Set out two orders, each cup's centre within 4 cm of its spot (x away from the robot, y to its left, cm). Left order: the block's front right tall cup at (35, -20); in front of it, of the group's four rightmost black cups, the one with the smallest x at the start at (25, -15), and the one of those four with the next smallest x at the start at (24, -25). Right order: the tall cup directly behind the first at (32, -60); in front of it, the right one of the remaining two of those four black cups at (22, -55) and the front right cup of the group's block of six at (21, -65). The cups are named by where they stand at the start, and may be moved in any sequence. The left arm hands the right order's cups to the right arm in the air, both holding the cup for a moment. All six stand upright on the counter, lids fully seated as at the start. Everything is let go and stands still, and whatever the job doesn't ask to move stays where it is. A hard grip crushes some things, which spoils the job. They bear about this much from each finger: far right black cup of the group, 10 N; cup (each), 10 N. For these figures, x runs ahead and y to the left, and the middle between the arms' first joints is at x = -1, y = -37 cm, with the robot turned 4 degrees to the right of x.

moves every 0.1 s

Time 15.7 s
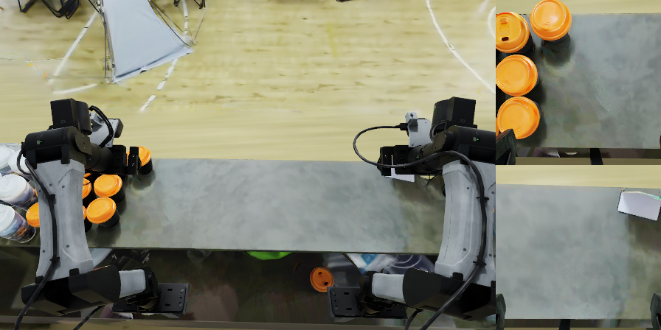C555 R593647348501589546600499499098 L415647352499588547600501499098

L493511496502493500500
L487522492504487500500
L482527487506481500500
L479525484508477500500
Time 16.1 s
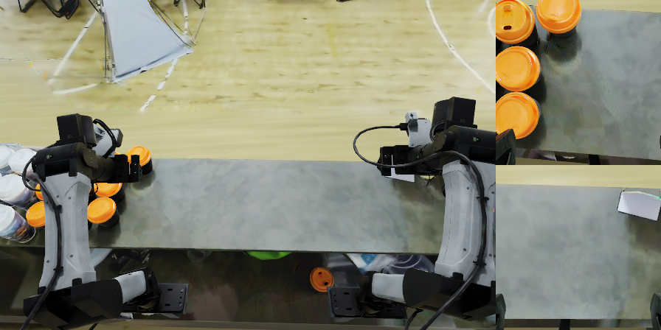C555 R593647348501589546600499499098 L412656350494587549600502509098

L477525484508475500500
L477526485507475500500
L476527486507475500500
L476527486507474501500
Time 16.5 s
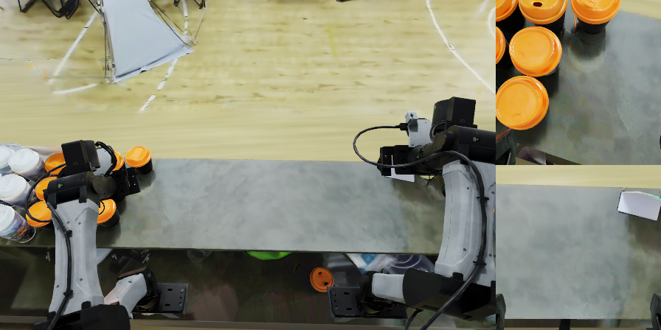C555 R593647348501589546600499499098 L406666346482583553595501530098

L475528485507474502500
L475527485507474502500
L474527484507474502500
L474526484507474503500
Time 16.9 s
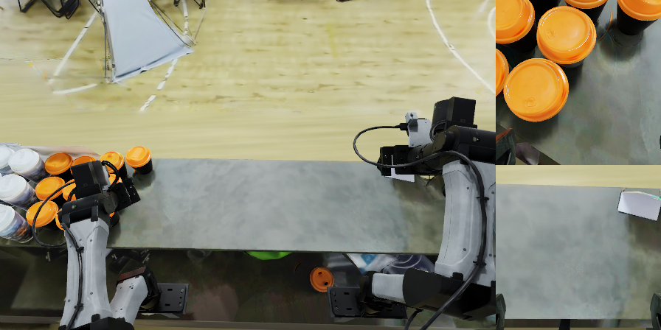C555 R593647348501589546600499499098 L400677341468579552586501551098

L481516488505480502500
L482514491504482502500
L482512494505484503500
L482514493505485502500
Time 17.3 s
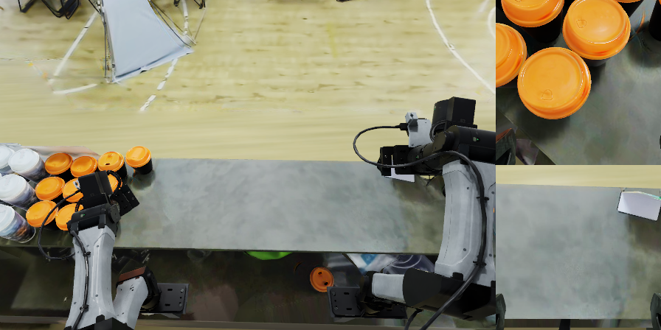C555 R593647348501589546600499499098 L395684339458577549577502564098

L486508493504488502500
L488505496504490502500
L489505499504492502500
L489505499503493501500
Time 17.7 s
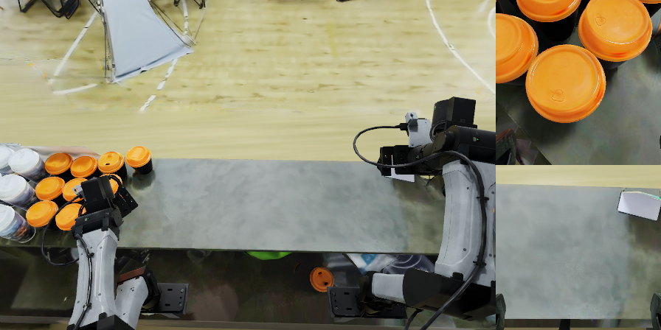C555 R593647348501589546600499499098 L393688338454575547572501569098

L490505499502494501500
L491505500502494501500
L491506500502494501500
L491506499502494500500
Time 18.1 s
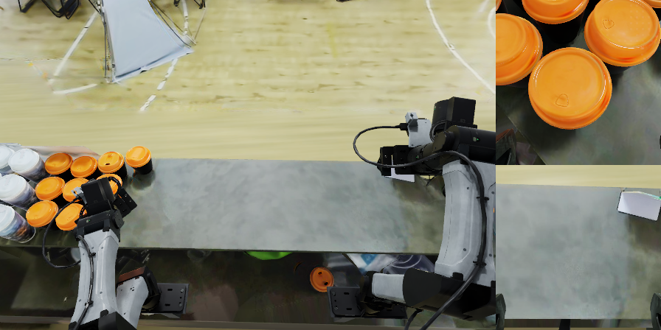C555 R593647348501589546600499499098 L391689339452574547570501571098

L492505499501495500500
L494503499501496500500
L495500500501497500500
L495499499502497500500
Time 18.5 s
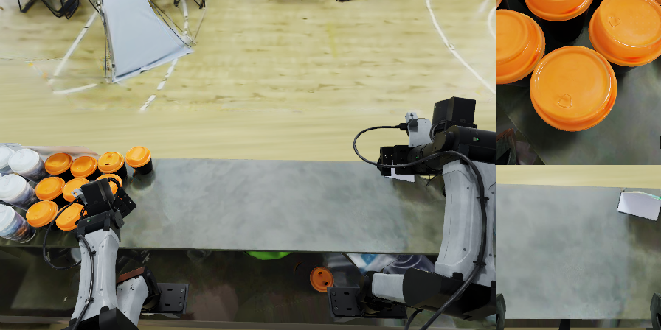C555 R593647348501589546600499499098 L390690338451574546569501572098

L496499500502497500500
L496499500501497500500
L497499500
L498499500
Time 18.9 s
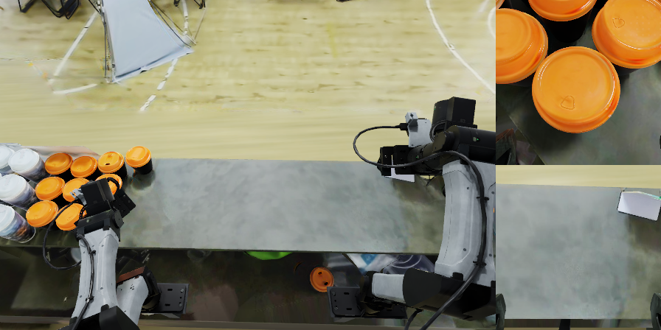C555 R593647348501589546600499499098 L389691338451574546568500573098

L498498500
L499497500
L499498500
L499498501
hold
L500498501
L500497501
L500498501
L500498501
L500498501
L500498501
hold
L500498501
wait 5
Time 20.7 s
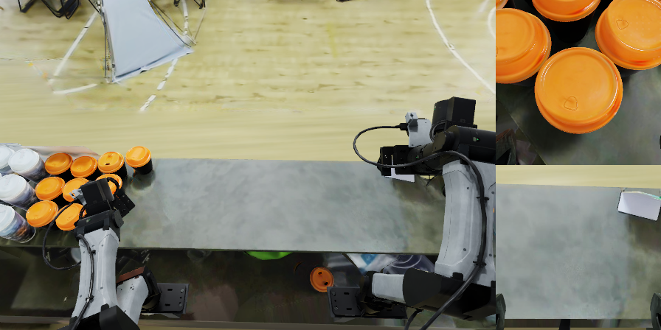C555 R593647348501589546600499499098 L389690338450574545567500574098

hold
hold
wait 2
L496509502
L492518504
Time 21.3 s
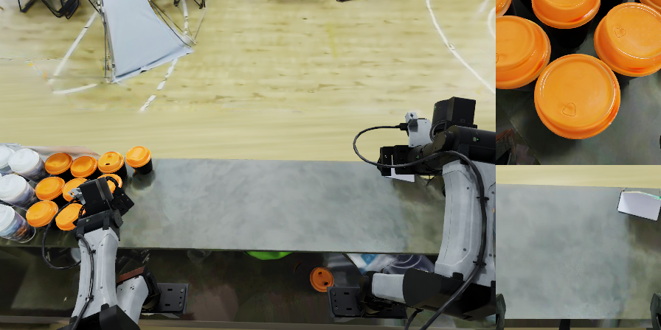C555 R593647348501589546600499499098 L388689340448571547566499575098

L491528503
L494540499495501498500
L497541499494502497500
L498538499494503497500
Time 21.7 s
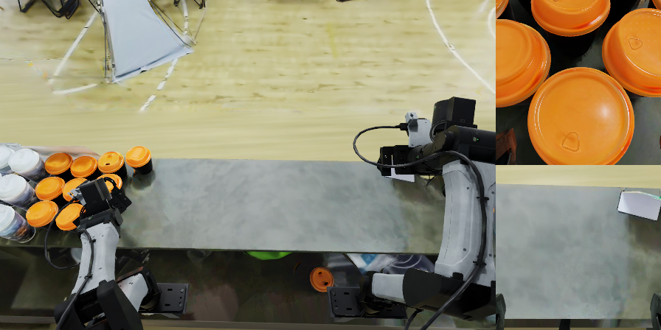C555 R593647348501589546600499499098 L383696343446571546564499576098

L501529497495503497500
L501524497495503497500
L500519499496503498500
L499518500496503498500
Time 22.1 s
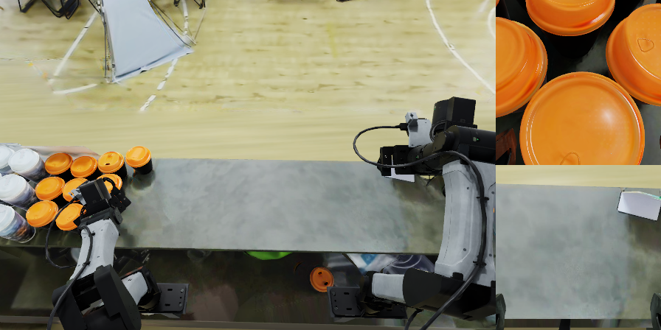C555 R593647348501589546600499499098 L381699345447571546564499576098

L499516500496503498500
L499514500496503498500
L498511502497503498500
L498508503498503498500
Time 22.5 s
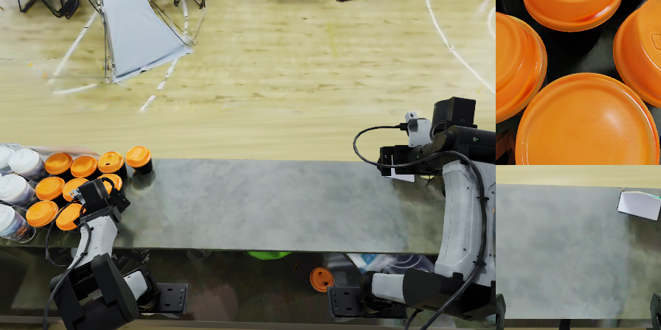C555 R593647348501589546600499499098 L379702345447573543564501577098

L499505503499503499500
L500502503500503499500
L501501503500503499500
L501501502500503499500
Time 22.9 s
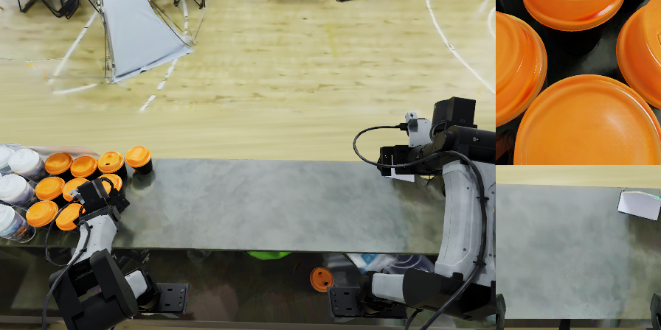C555 R593647348501589546600499499098 L379703345448574543564501576098

L502501502500503499500
L502501502
L502501502
hold
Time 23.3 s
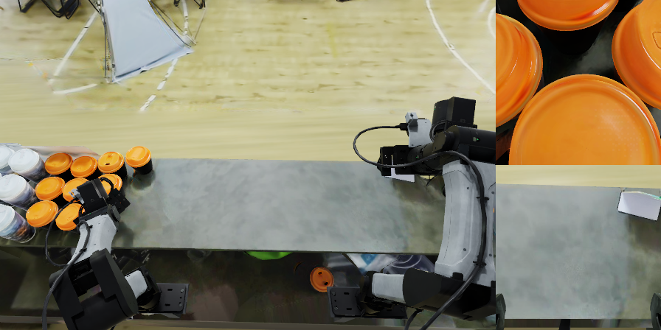C555 R593647348501589546600499499098 L379703346449574544566501575098

hold
hold
hold
L500501499500500500488
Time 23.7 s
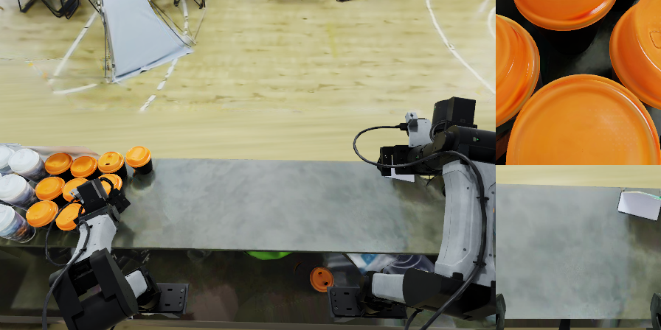C555 R593647348501589546600499499098 L379703346450574545567500575096

L499500499500500501488
L500501499500500500494
hold
hold
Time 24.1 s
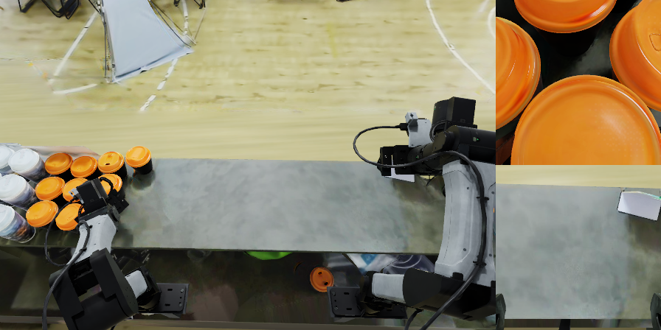C555 R593647348501589546600499499098 L379703346449574545567500575089

hold
L501495498
L502489498
L502475498
L502461500
L500464504504500502500
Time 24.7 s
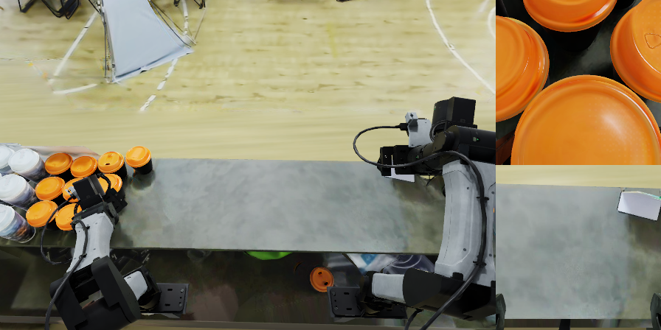C555 R593647348501589546600499499098 L380697344451576543567501575089

L499476505505500503500
L501491501
L502496500
L502496500
L502496500
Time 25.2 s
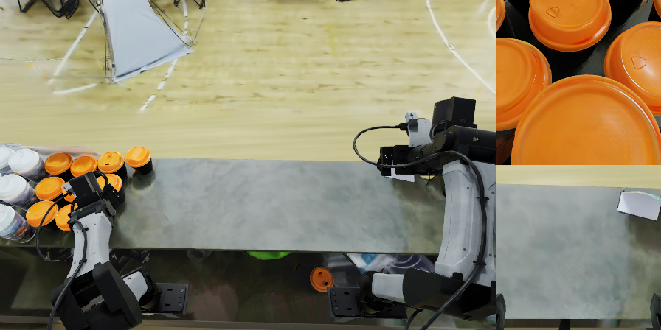C555 R593647348501589546600499499098 L379694345449574545567500575089

L502497500
L501498500
hold
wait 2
L515499500500505500500
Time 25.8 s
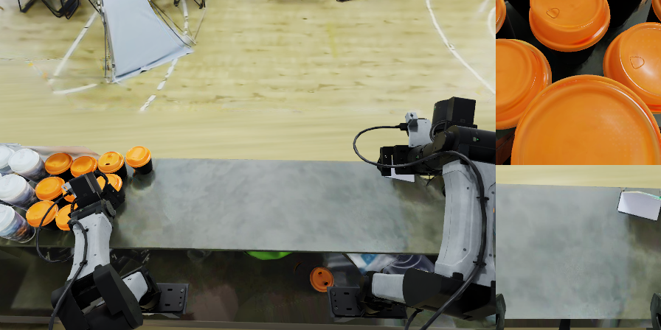C555 R593647348501589546600499499098 L380693345450574545567500574089

L529499499500509500500
L538499499500513500500
L540506496499514499500
L541513493497513499500
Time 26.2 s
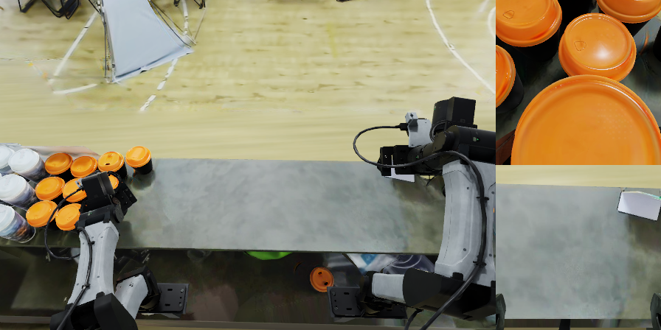C555 R593647348501589546600499499098 L393689347457571555578499562089

L542515493496513499500
L541515493497513499500
L539514493497512499500
L538514493497512499500
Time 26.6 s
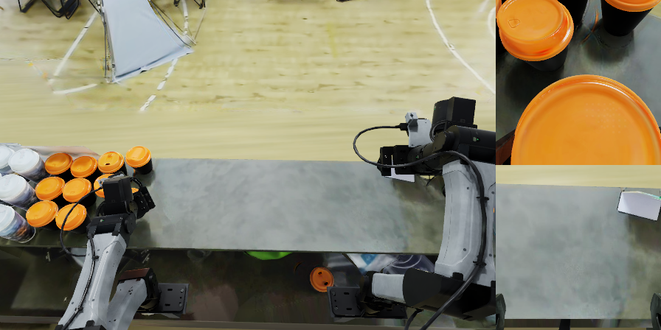C555 R593647348501589546600499499098 L408690347468572562589499546089

L538514493497512500500
L538515493496512500500
L537515492496511500500
L536514493497511501500
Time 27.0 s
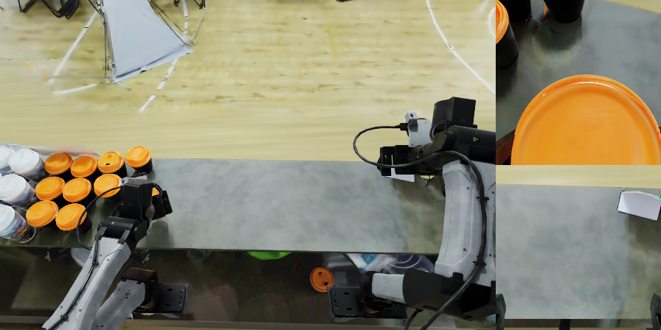C555 R593647348501589546600499499098 L423690346481572567596499528089

L535513493497510501500
L534513493497510501500
L533513494497510501500
L520512496497505501500
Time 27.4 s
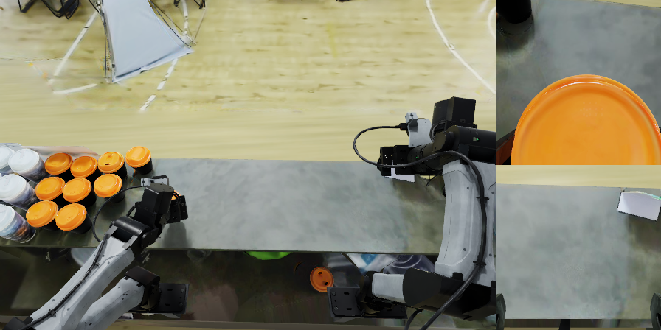C555 R593647348501589546600499499098 L437690345493572569599498512089

L517515497497504502500
L517516499498504502500
L514514499499504501500
L506521498
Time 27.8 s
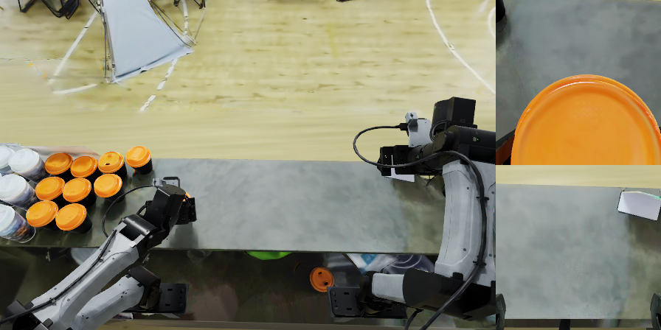C555 R593647348501589546600499499098 L443691345498571570600498505089

L501526498498500502500
L500528497497500503500
L499527496496500503500
L497524496496499503500
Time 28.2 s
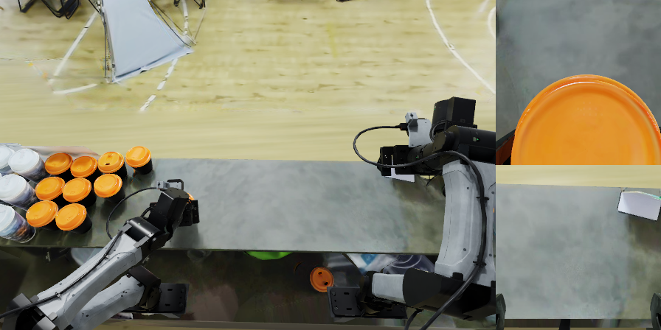C555 R593647348501589546600499499098 L445696346499571570600498504089

L496523496497499502500
L496523496497499502500
L496524495497499502500
L496522496497499502500
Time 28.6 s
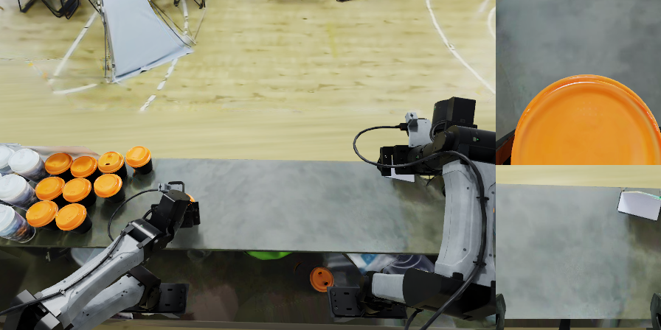C555 R593647348501589546600499499098 L445698346499571570600498504089

L496519496497499502500
L496517495497499503500
L495515495497499503500
L495515496497499502500
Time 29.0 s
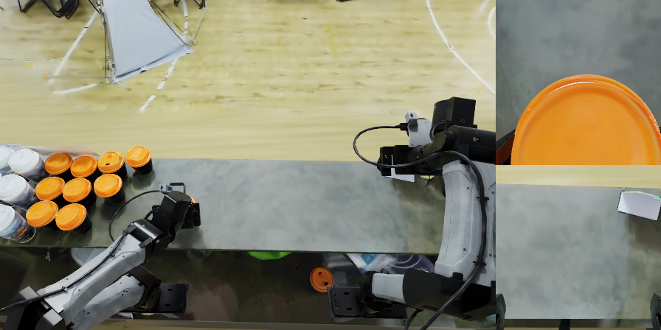C555 R593647348501589546600499499098 L445700346498572570600499504089

L495514496497499502500
L495514496497499502500
L496511497497499502500
L497506498
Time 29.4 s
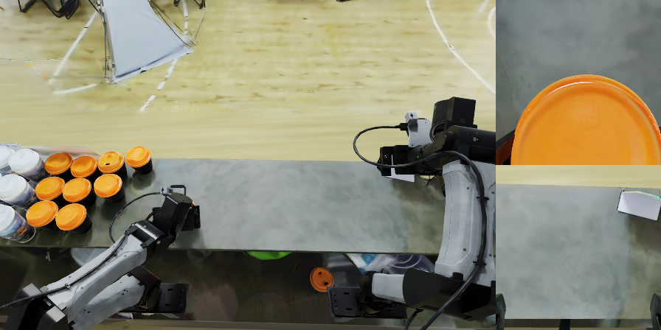C555 R593647348501589546600499499098 L444703345497573568600500504089

L498503500
L499502499
L499502499
L499502499
L499502499
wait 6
L500501499500500500510
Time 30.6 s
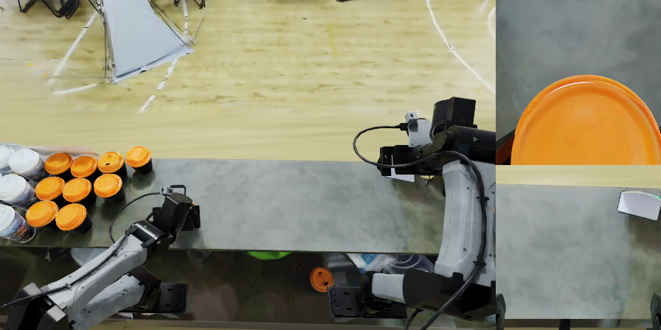C555 R593647348501589546600499499098 L444703345497573568600500504090

L500501499500500500510
L500499500500500500506
L502495502
L502495502
L502495502
L502492500
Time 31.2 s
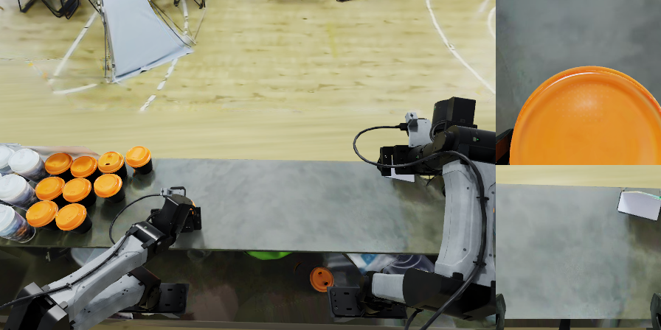C555 R593647348501589546600499499098 L443705344496575566600501504097

L501489497
L503481494503500498500
L505473492505500497500
L506463490505499497500
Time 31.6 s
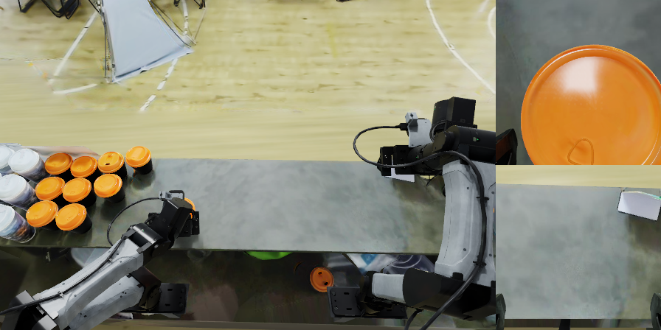C555 R593647348501589546600499499098 L443703339495577564600504504097

L506457488505499497500
L501457494506496496500
L495462499507493495500
L482473508506489496500
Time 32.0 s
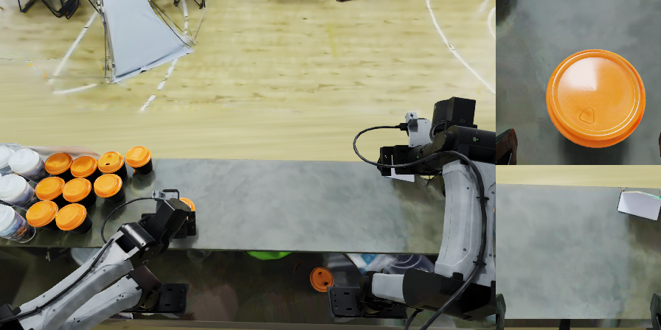C555 R593647348501589546600499499098 L441693335494575566600502507097

L474480514505486497500
L467486518503485499500
L468487520503487499500
L470488521502489499500
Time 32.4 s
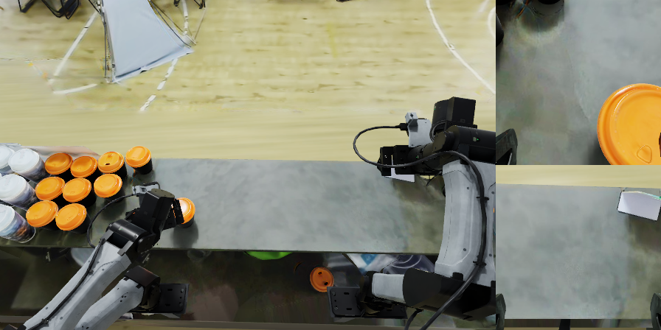C555 R593647348501589546600499499098 L429690340480574565596501529097

L471490521501490499500
L471491521501490499500
L471490522501490500500
L470490522502490500500
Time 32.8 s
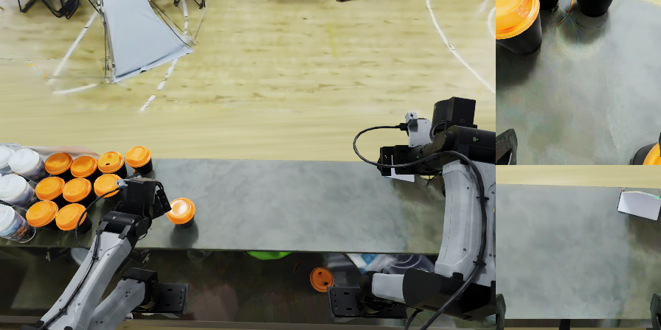C555 R593647348501589546600499499098 L417690345468574559589501546097

L469489523502490500500
L468489522502489500500
L468488523503489499500
L467489523503489499500
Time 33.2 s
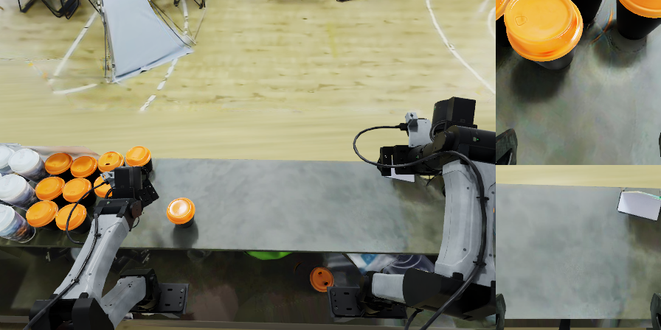C555 R593647348501589546600499499098 L404690350459575552579502561097

L467488523503489500500
L479488519503494500500
L481490517503494500500
L480491517503494500500
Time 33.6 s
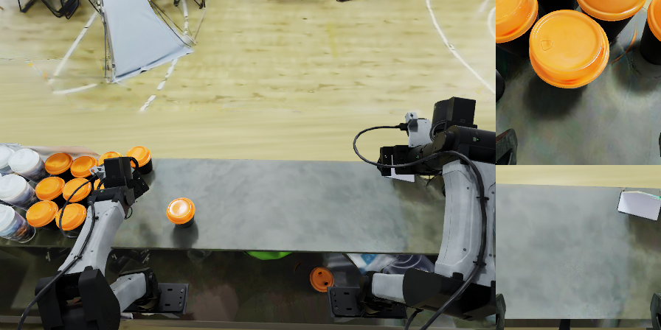C555 R593647348501589546600499499098 L396690354454575547573502569097

L479491518503493501500
L485492514504496501500
L487492512504497501500
L487493511504497501500
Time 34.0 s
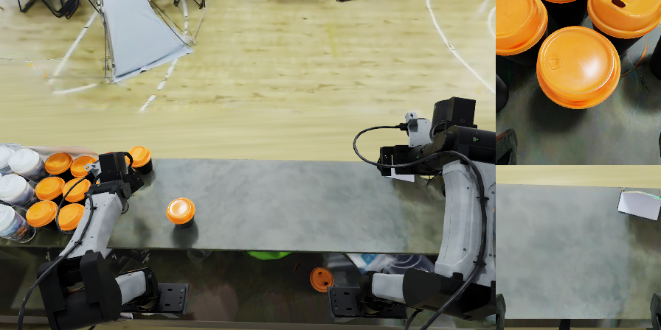C555 R593647348501589546600499499098 L392690357451575544569502572097

L488495512503497501500
L490495512503498501500
L490494512504498501500
L489494511504498501500
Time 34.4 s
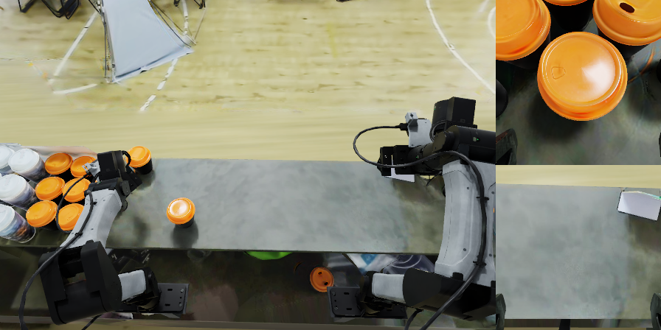C555 R593647348501589546600499499098 L389692359450575543567502574097

L489494511503498501500
L492493510503499501500
L494491509503500501500
L495490508504500501500
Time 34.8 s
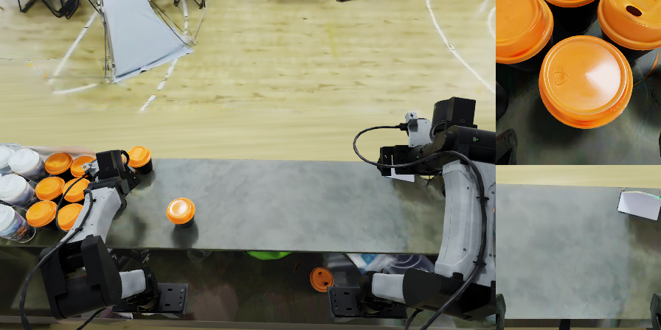C555 R593647348501589546600499499098 L388693359450575542566502575097

L496490508504500501500
L496490508503500501500
L496491508503500501500
L497493506
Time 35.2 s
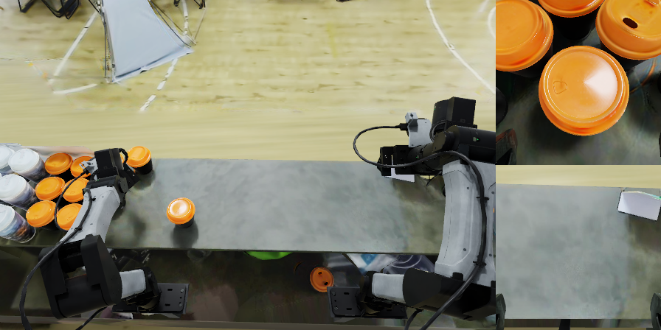C555 R593647348501589546600499499098 L387691361449574544566501575097

L499496503
L500498501
L500499501
hold
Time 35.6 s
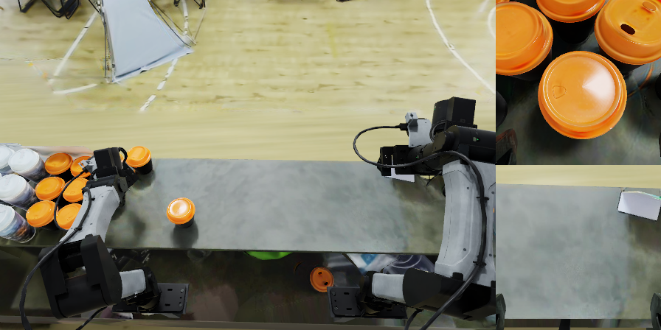C555 R593647348501589546600499499098 L387690361449574544566500575097

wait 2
L496513504500499500500
L493524506
L495527501497498499500
L496533495495499498500
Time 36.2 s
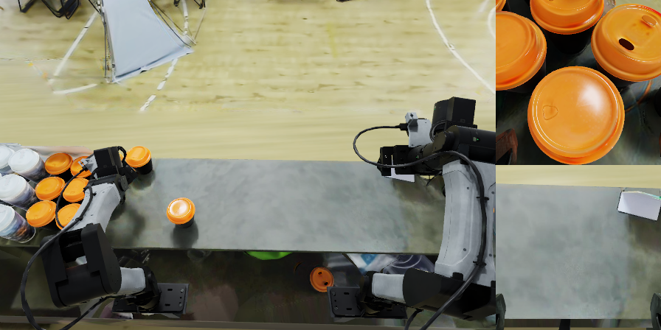C555 R593647348501589546600499499098 L384693365447571546564498576097

L496531496496499499500
L496532496495500498500
L500527493494501498500
L499521494495501498500
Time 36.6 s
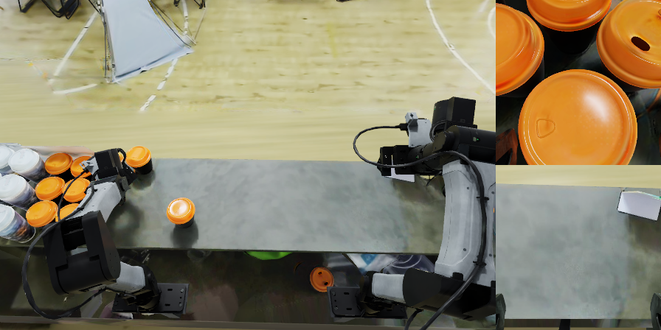C555 R593647348501589546600499499098 L382698367446571545563499577097

L498516496496501498500
L497516497496501498500
L497513500497501498500
L497509502
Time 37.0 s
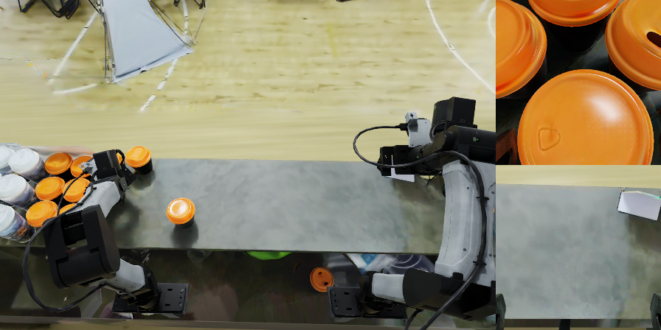C555 R593647348501589546600499499098 L380701367447573543563500578097

L497506504
L496503506
L498501505
L500501503
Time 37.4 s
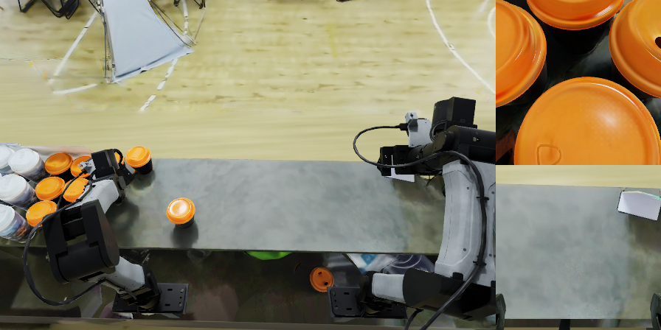C555 R593647348501589546600499499098 L378702368447573542563501578097

L502501502
L502501502
L502502501
L502502501
L502502501
hold
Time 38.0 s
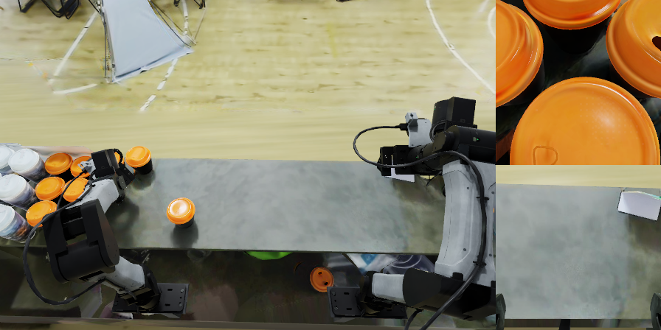C555 R593647348501589546600499499098 L378702368448574543564500577097

hold
hold
hold
L500500500500500500490
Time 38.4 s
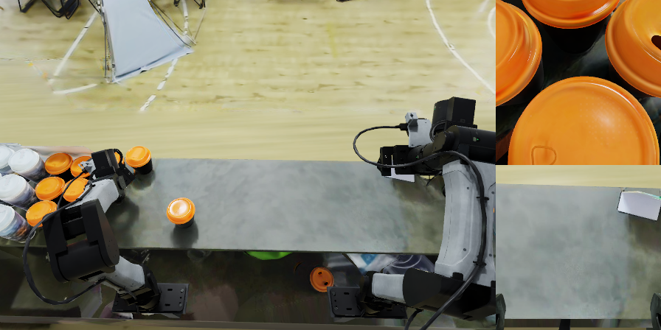C555 R593647348501589546600499499098 L378702368448574543564500577095

L500500500500500500490
L500500500500500500494
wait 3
L500494499
L500488498
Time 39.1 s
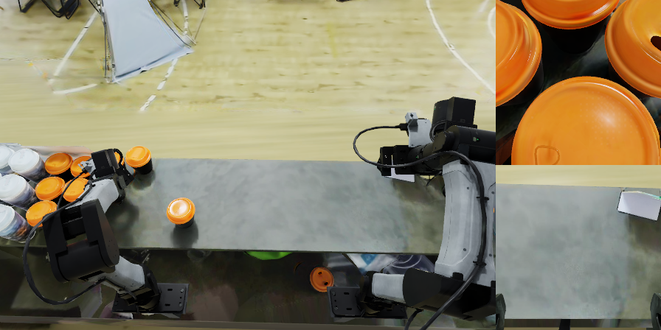C555 R593647348501589546600499499098 L378702368448574543564500577088

L500474497
L500462497
L499463499504500502500
L498472501505500502500
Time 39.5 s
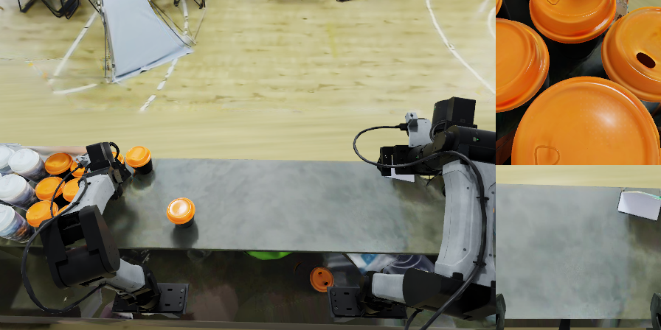C555 R593647348501589546600499499098 L379695368449575542564501577088

L500486498
L500493496
L500492497
L500492497
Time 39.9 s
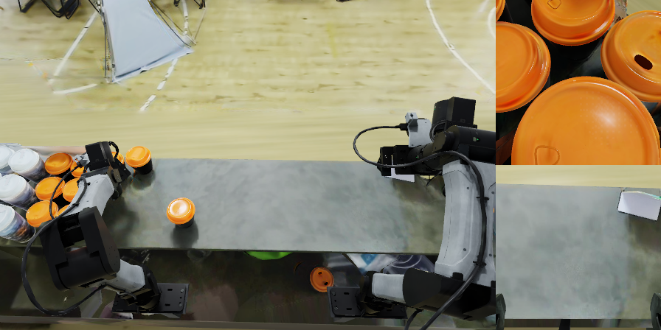C555 R593647348501589546600499499098 L379694368449575542564501577088

L499492498
L499493499
L499497499
hold
